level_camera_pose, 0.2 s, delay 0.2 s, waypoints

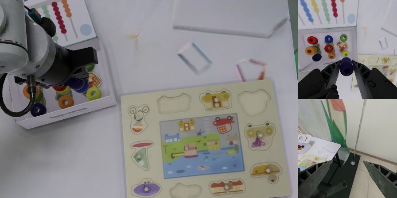R 409 531 185, -29 58 76, 94 0 35, 78. L -222 755 252, 15 99 4, 97 -15 17, 30. Camera 858, -12 95 28, 99 12 0
R602633296471558576594500535078 L445689313515599504597485517030

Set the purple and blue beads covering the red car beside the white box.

L445689301514599504598485516022
